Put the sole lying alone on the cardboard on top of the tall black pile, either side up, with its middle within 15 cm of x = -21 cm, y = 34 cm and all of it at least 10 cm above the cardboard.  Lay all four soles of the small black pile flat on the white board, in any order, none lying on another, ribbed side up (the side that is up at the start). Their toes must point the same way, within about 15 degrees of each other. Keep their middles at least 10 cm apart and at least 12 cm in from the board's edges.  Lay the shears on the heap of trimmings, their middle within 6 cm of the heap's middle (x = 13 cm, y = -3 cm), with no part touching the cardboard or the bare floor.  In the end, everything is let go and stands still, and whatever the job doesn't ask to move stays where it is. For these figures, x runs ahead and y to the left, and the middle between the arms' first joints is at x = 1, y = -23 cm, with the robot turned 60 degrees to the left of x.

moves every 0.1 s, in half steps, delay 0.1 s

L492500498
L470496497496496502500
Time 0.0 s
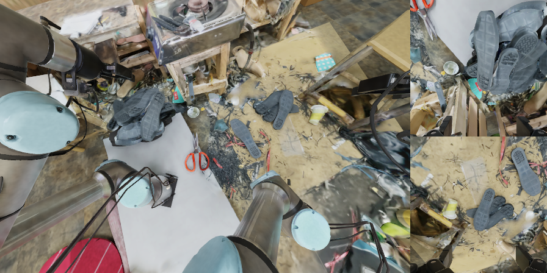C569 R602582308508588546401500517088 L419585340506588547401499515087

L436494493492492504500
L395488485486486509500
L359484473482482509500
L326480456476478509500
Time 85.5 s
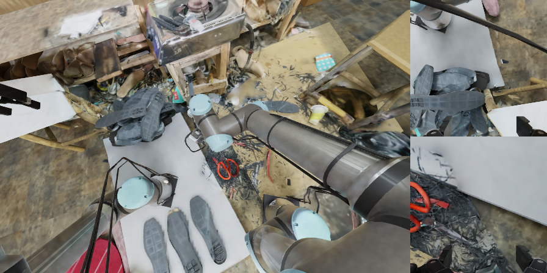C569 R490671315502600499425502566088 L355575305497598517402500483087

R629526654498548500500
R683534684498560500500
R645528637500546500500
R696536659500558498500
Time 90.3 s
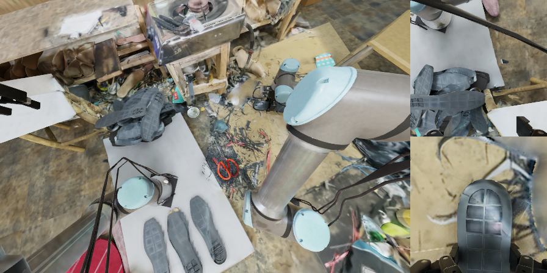C569 R584699375501600497506503600069 L355575305497598517402500483087

R502498502500500500460
hold
hold
hold
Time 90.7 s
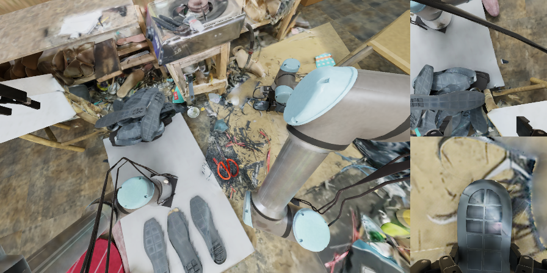C569 R585699375501600497506503600069 L355575305497598517402500483087

hold
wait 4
R498476498
R498452498
R498418498
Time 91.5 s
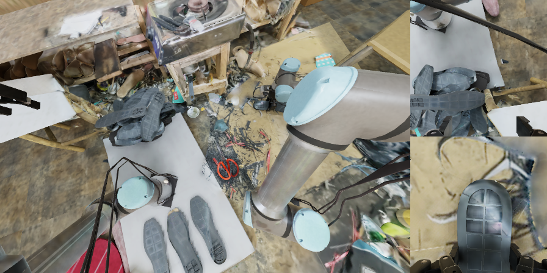C569 R585698375501600496506503600069 L355575305497598517402500483087

R500390500
R500406500
R500432500
R500458500
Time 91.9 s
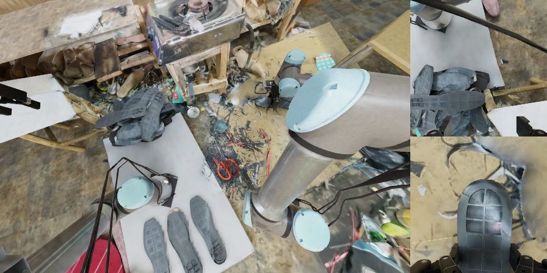C569 R585688375501600496506504600069 L355575305497598517402500483087

R500478500
R500488500
R500494500
hold
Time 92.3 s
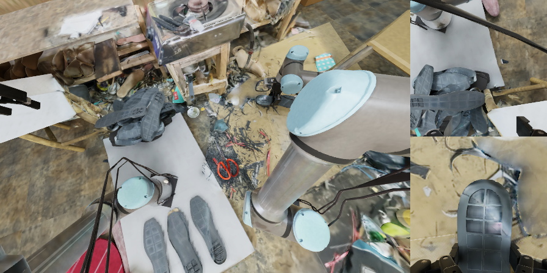C569 R585684375501600496506504600069 L355575305497598517402500483087

hold
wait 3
R484500499500496500490
R442496493500482500490
R377490482500460500490
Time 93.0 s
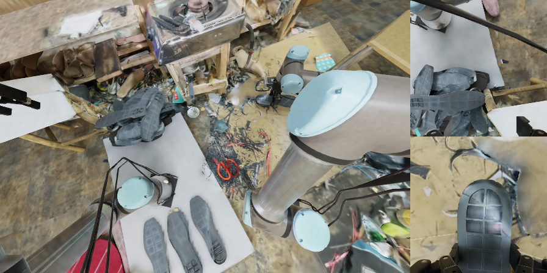C569 R584683375501600497506503600069 L355575305497598517402500483087

R302482461500432500490
R231476435500406500490
R271480441500420500490
R231476409500402500490
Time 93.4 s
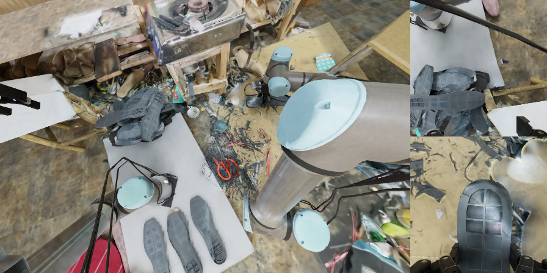C569 R564682372501600497482503598069 L355575305497598517402500483087

R302482425500426500490
R256478387500406500490
R315484407500428500490
R267480361500404500490
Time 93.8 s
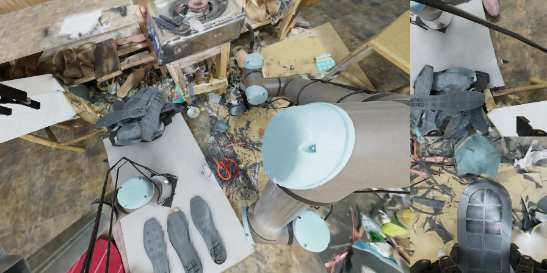C569 R536679362502600498448503585069 L355575305497598517402500483087

R323484388500426500490
R282480338500402500490
R336486372500424500490
R305482321500402500490
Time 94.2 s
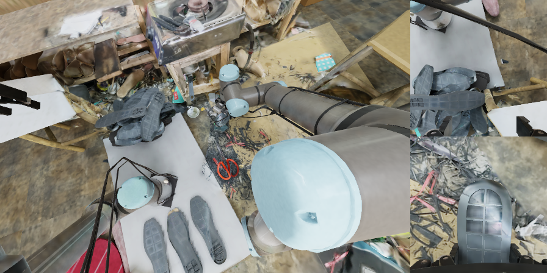C569 R511677347503600499422503562069 L355575305497598517402500483087

R355488359500426500490
R333484314498406500490
R329484280498394500490
R365488316498414500490
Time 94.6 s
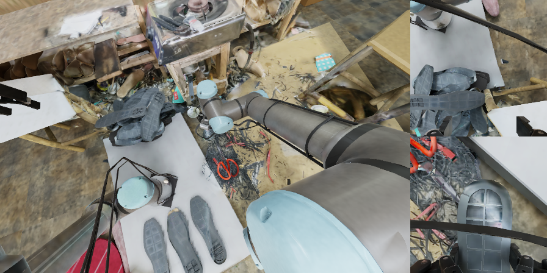C569 R491675328503600500405503530069 L355575305497598517402500483087

R370488298500408500490
R391490303500412500490
R405490312500418500490
R429492347500434498490
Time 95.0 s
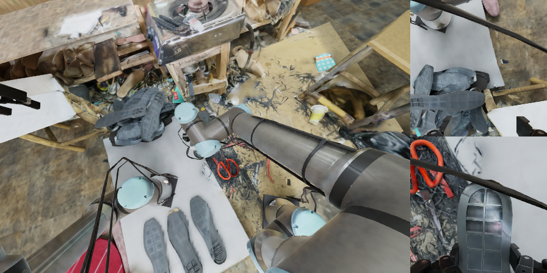C569 R474673304503600501400503492069 L355575305497598517402500483087

R455496394500454498490
R475498435500472498490
R488500465500486500490
R495500482500494500490
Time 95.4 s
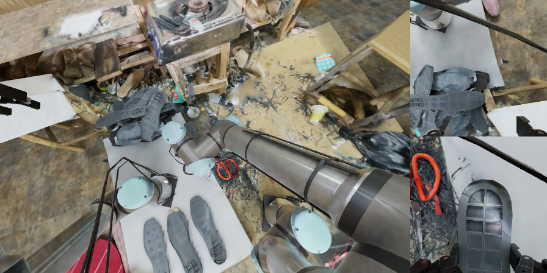C569 R467672290503600501405503470069 L355575305497598517402500483087

R498500490
R500500494
hold
hold
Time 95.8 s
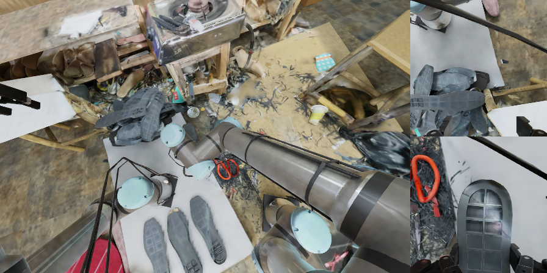C569 R467672288503600502405503468069 L355575305497598517402500483087

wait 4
R471526469500482500490
R421572402500448498490
R399596363498430498490
R412586376498438498490
